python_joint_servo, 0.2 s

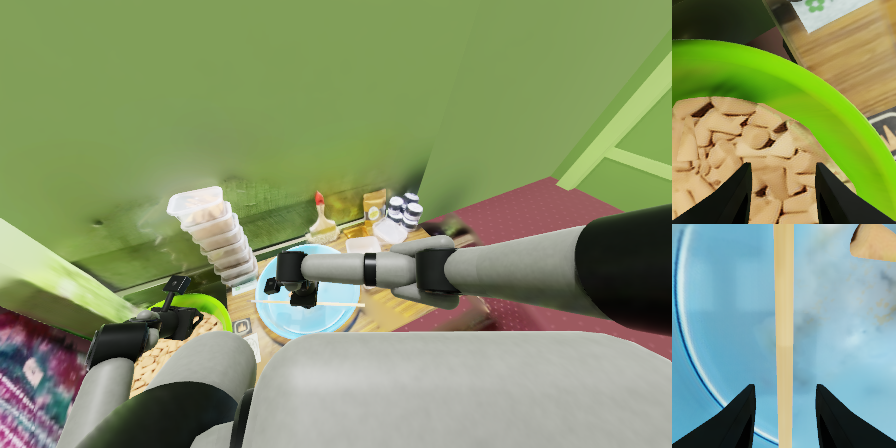R joints -31 -12 -81 -74 -4 81 -35, 352 149 383, 0 -1 -100, 100 -5 0, 31. L joints 51 38 54 -134 15 56 -46, 294 455 413, 49 -5 -87, -10 -99 0, 32. Torso joints 273. Base. Camera 64 59 1004, 71 1 -71, 0 -100 -1
right.servo_j([-0.535, -0.215, -1.414, -1.293, -0.062, 1.405, -0.612])
right.gripper.move(0.031)
left.servo_j([0.887, 0.664, 0.947, -2.338, 0.264, 0.980, -0.809])
left.gripper.move(0.032)
torso.move(0.273)
base.move(0.000, 0.000, 0.000)

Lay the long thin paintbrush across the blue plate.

right.servo_j([-0.547, -0.199, -1.414, -1.357, -0.055, 1.414, -0.612])
right.gripper.move(0.032)
left.gripper.move(0.033)
